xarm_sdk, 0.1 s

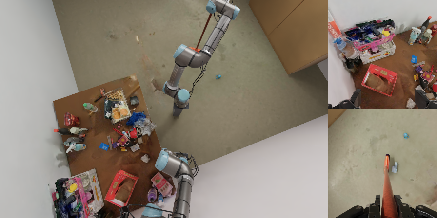R -198 -1000 1251, -5 -28 -96, 18 94 -29, 27. L 370 529 1496, 46 0 -89, 1 -100 0, 88. Camera 162 122 2456, 1 -19 -98, -100 -5 0
right.set_servo_cartesian([-198.0, -999.6, 1251.1, -163.3, 0.3, 169.0])
right.set_gripper_position(257)
left.set_servo_cartesian([369.7, 528.9, 1496.1, 179.9, -27.7, 0.4])
left.set_gripper_position(849)

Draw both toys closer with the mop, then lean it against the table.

right.set_servo_cartesian([-203.6, -1006.1, 1250.1, -163.1, 0.3, 169.4])
right.set_gripper_position(0)
